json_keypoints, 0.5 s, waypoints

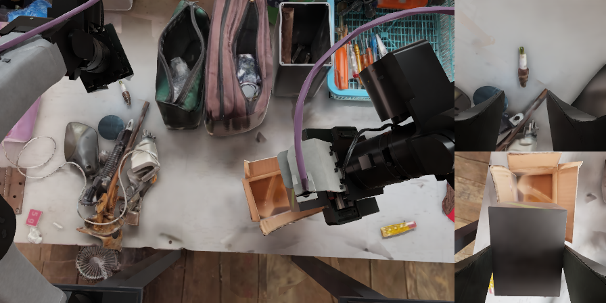R 241 -113 217, -18 54 -82, 97 25 -5, 70. L 459 280 84, 35 16 -92, 42 -91 1, 47. Camera 190 20 692, 19 3 -98, 4 -100 -2
{"right": {"points": [262.1, -178.0, 315.6, 197.1, -124.5, 218.9, 284.4, -102.0, 214.7]}, "left": {"points": [417.0, 261.5, 195.0, 473.3, 250.2, 84.5, 445.2, 310.6, 84.1]}}

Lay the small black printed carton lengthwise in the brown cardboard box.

{"right": {"points": [268.1, -160.3, 317.7, 221.1, -99.9, 222.1, 267.5, -84.9, 221.1]}, "left": {"points": [416.9, 261.6, 194.9, 473.3, 250.6, 84.5, 445.4, 310.6, 84.1]}}
